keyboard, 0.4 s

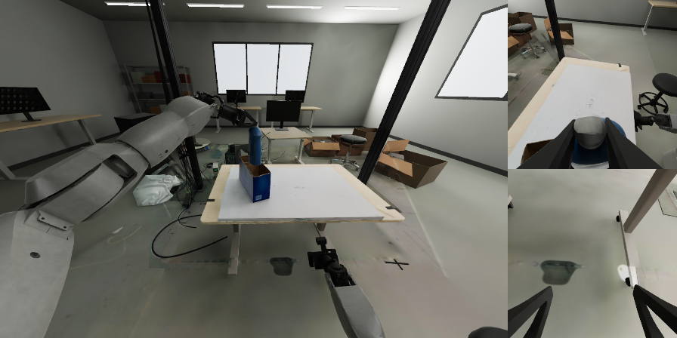R 341 743 443, 8 60 80, 99 -15 2, 89. L 0 123 650, 91 38 19, 21 -3 -98, 32. Base. Camera 517, 0 48 88, 100 0 0

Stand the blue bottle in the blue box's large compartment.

R> x1 L> d7 r4 w11 i1 e2 x14
